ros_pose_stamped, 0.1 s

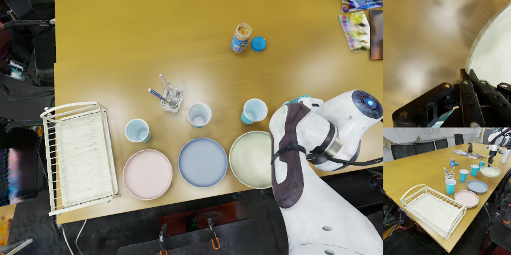R 466 -423 152, -6 11 -99, -44 89 13, 4. Camera 433 -97 864, 22 -3 -98, -22 -98 -2
pose: {position: {x: 0.4662, y: -0.4225, z: 0.1523}, orientation: {x: 0.226, y: -0.972, z: -0.061, w: 0.016}}
gripper: {position: 0.0044}

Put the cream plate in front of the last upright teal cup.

pose: {position: {x: 0.4739, y: -0.4508, z: 0.1125}, orientation: {x: 0.231, y: -0.968, z: -0.093, w: 0.017}}
gripper: {position: 0.0000}
